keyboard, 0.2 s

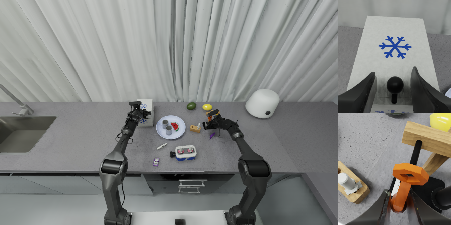R 268 730 580, -24 72 66, 91 -8 41, 15. L -206 662 635, -3 57 82, 100 1 2, 38. Camera 822, -2 73 68, 100 2 0

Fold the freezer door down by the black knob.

R> x15 L> x1
